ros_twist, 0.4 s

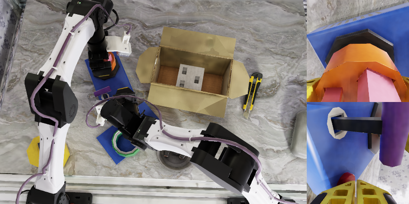R 347 124 72, 83 25 -50, 49 11 86, 0. L 451 200 96, -3 2 -100, -98 -20 3, 78. Camera -3 -5 935, 35 3 -94, 4 -100 -2

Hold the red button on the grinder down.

right_twist: {linear: {x: 0.000, y: 0.000, z: 0.000}, angular: {x: 0.00, y: 0.00, z: 0.00}}
right_gripper: {position: 0.000}
left_twist: {linear: {x: -0.002, y: -0.002, z: 0.000}, angular: {x: 0.00, y: -0.02, z: 0.01}}
left_gripper: {position: 0.038}
